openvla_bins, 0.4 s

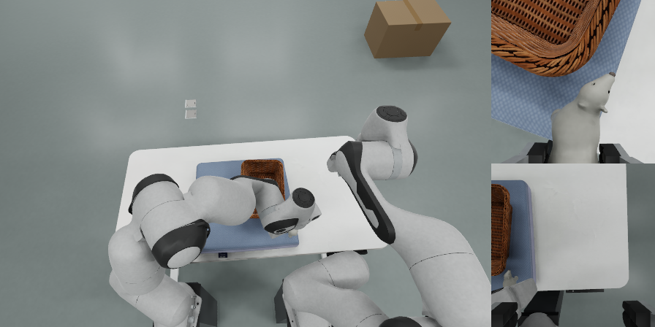R 357 29 903, 2 53 85, 100 -5 0, 77. L 180 251 1076, 2 52 85, 91 -36 20, 38. Camera 1127, -2 -53 -85

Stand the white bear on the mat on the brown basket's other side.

128 128 128 128 128 128 255 107 101 99 127 118 111 109
